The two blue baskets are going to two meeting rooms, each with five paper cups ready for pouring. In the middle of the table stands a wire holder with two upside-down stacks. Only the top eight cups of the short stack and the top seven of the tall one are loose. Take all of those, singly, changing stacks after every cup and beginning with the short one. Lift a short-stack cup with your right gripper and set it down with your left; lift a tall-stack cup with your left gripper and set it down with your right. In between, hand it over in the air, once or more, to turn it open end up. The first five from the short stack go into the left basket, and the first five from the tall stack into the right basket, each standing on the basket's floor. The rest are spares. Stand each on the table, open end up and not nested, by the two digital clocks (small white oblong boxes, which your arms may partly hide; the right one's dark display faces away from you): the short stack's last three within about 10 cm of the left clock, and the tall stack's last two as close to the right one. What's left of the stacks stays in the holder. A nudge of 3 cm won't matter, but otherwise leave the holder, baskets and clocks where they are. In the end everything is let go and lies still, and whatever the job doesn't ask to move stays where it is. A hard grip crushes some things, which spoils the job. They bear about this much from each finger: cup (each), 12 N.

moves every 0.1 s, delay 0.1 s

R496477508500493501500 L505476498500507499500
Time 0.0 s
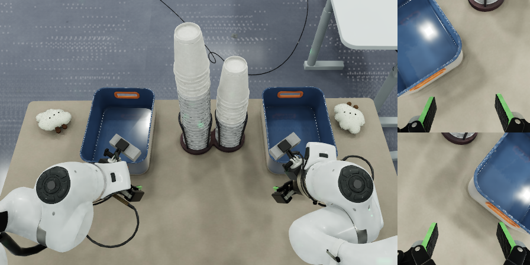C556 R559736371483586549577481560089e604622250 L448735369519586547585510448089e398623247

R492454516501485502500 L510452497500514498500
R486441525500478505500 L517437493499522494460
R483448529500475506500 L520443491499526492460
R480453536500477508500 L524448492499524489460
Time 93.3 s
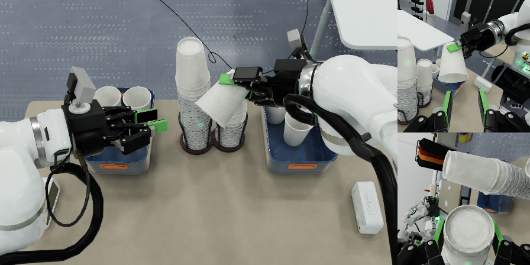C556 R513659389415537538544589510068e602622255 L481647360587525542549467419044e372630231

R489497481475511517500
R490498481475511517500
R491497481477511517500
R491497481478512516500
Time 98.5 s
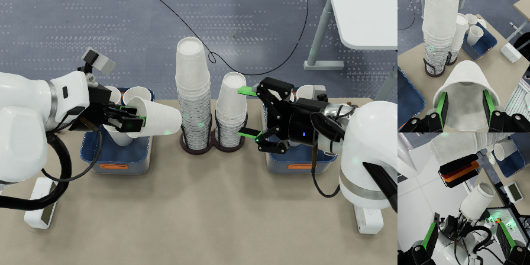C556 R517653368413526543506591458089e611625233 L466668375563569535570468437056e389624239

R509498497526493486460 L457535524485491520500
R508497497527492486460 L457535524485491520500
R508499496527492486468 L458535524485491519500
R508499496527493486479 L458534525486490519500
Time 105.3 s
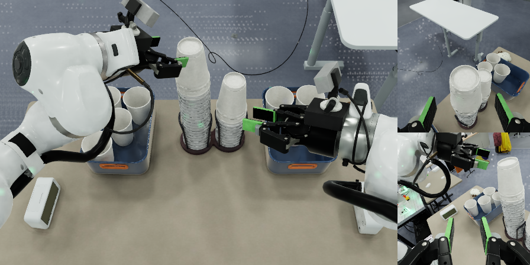C556 R523647360413526542549534580044e618629223 L485651409562550561570500429089e405624263

L509507509
L519514519
L527519526
L526517526
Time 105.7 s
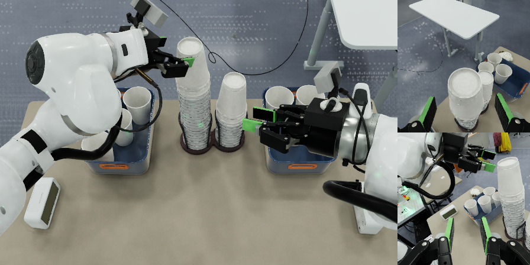C556 R523647360413526542549534580044e618629223 L490655414561550561570500429089e408625267

L516510516500500500479
L508505509500500500479
L503505502500500499481
L501508500500500499491
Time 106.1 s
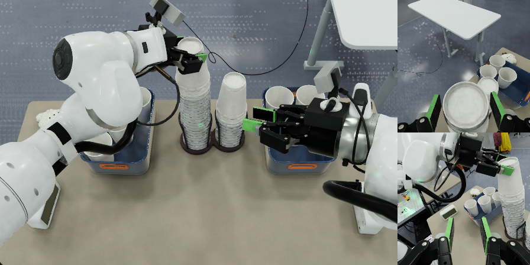C556 R523647360413526542549534580044e618629223 L496660420561550561570500429072e413627274

L500513500
L500513500
L500509500
L500509500
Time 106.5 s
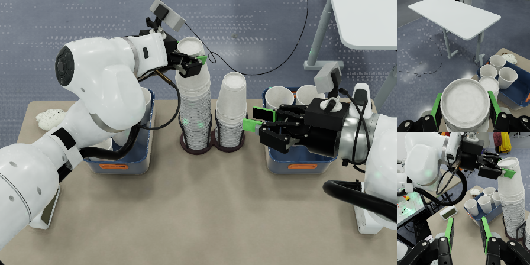C556 R523647360413526542549534580044e618629223 L496662420562549561571500429068e413628275

L500496500
L500484500
L500460500
L499444500
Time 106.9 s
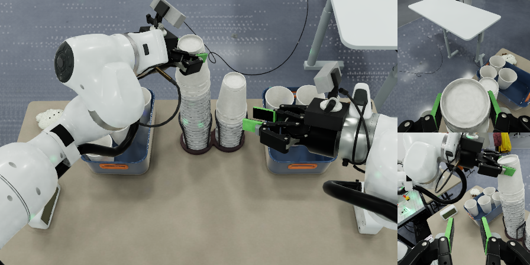C556 R523647360413526542549534580044e618629223 L497658420562549561571500429068e413627275

L499442498
L500447498
L502461487
L501471477
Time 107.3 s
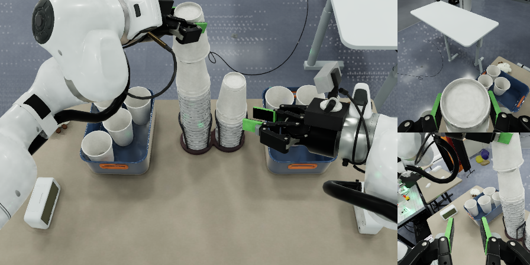C556 R523647360413526542549534580044e618629223 L496635418562549561570500429068e411627273

L500490467490496492500
L500499464480492484500
L500508467476492482500
L501508470477492481500
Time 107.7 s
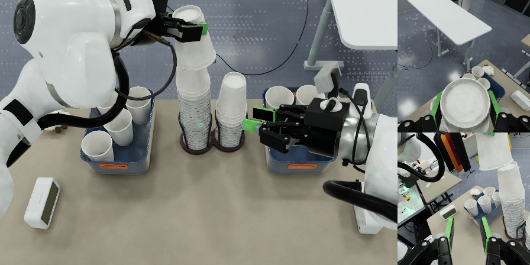C556 R523647360413526542549534580044e618629223 L497630406565551556574476437068e407624266

L501513475477491481500
L500518478477491481500
L501520481478491481500
L501519481478491481500
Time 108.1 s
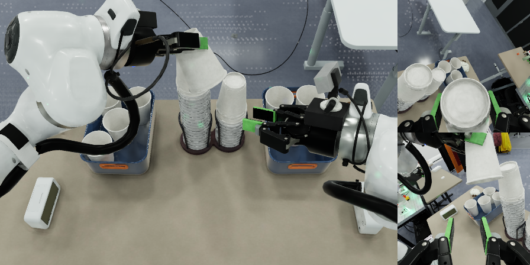C556 R523647360413526542549534580044e618629223 L498636396573549548568437462068e402623259

L501519480477491481500
L501518481477491480500
L500518482478491480500
L501519481478491481500
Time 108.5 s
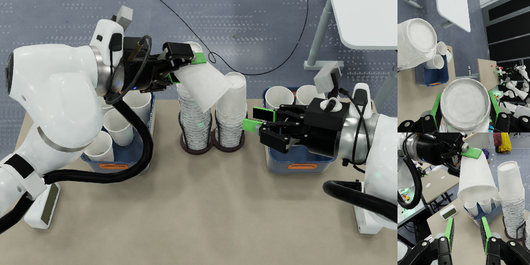C556 R523647360413526542549534580044e618629223 L498645388580542543548412497068e399623254

L501518481478491481500
L500518481478491481500
L500517482479491481500
L500516482479492482500
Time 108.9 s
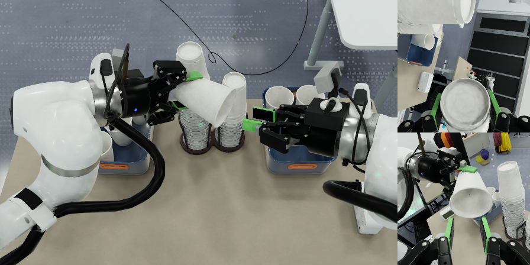C556 R523647360413526542549534580044e618629223 L499653381585533542520408533068e395623250

L501512487485494487500
L500508491490496491500
L500501497496498495500
hold
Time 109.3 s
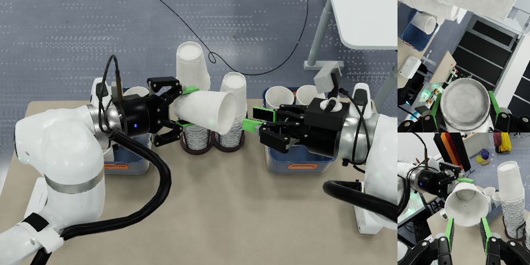C556 R523647360413526542549534580044e618629223 L499657376586527543501414551068e392623248

L500498500
hold
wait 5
R488504505
R476508511500499499500
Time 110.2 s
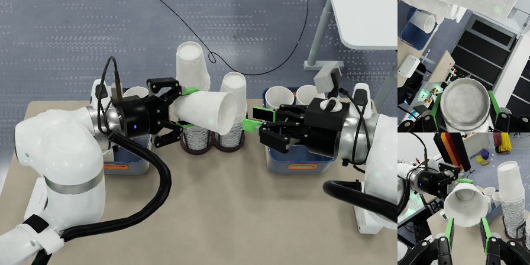C556 R523647360413526542549534580044e618629223 L499657376587526543500414551068e392623247

R468510516
R470507517
R484502509501500501512
R494500503501500501512
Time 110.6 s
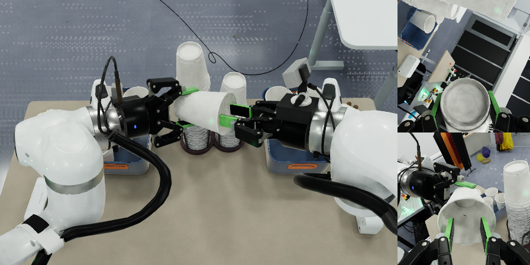C556 R511651365413527541549534581045e613625233 L499657376587526543500414551068e392623247

R497500501500500501510
R493502502
R488504505
R487503508
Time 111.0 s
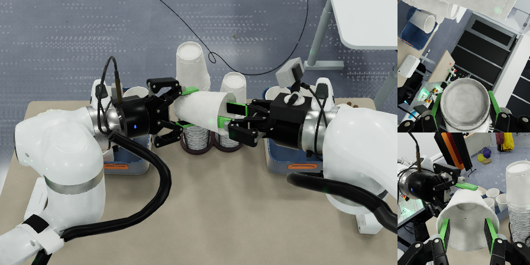C556 R509652366413527541548534581056e612625235 L499657376587526543500414551068e392623247

R492501504
R496500501 L502499498
L503499497
R498500499 L503500498
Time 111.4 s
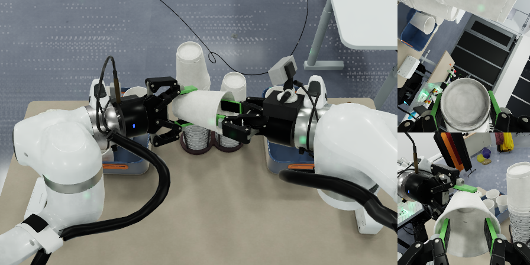C556 R507652368413526541549534581056e610624237 L498657377587526543500414551068e392623247

R498501499 L502500499
R498501499
R498501499
R498501499
hold
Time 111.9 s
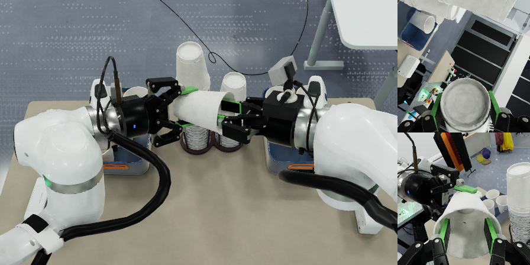C556 R507652367413526542549534581056e610624237 L499657376587525543500414551068e392623247

hold
R500500499 L499500499500500500521
R501500498 L498499498500500500521
R517497492500499499500 L486496494500500500519
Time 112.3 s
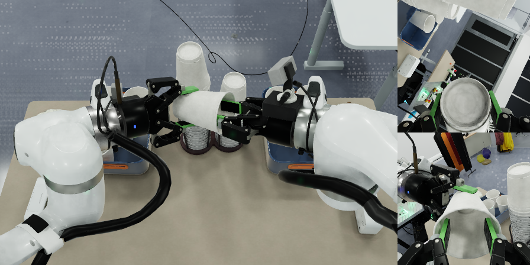C556 R506652367413526541549534581056e610624237 L499657376587525542500414551070e392623247

R534494487499499498500 L471495494500498501510
R546502491495496492500 L468495491
R545515501491492486500 L473496491
R545531517486491479500 L480498495501500501500
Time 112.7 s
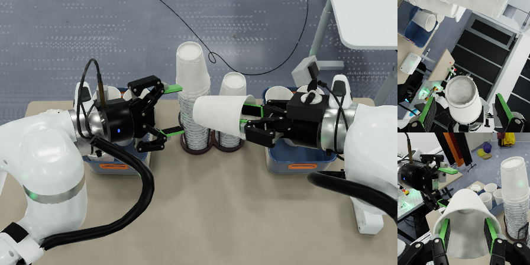C556 R519653364414534537548533581056e614626232 L492654371587525542500414551089e386624241

R547535525486491476500 L482498497502500502500
R548537525487494474500 L486499497510502505500
R547536524488497474500 L489499497517504509500
R549535524489502474500 L491498497523506511460
